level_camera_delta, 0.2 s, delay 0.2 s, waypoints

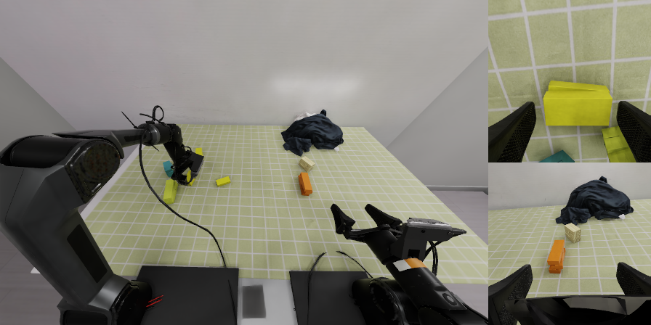R 314 373 170, -5 25 97, 100 7 3, 100. L -237 472 365, 0 100 1, -11 1 -99, 77. Camera 504, 1 73 68, 100 -1 0

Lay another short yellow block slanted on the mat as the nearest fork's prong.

R500500500500500500459 L500502500500499500459
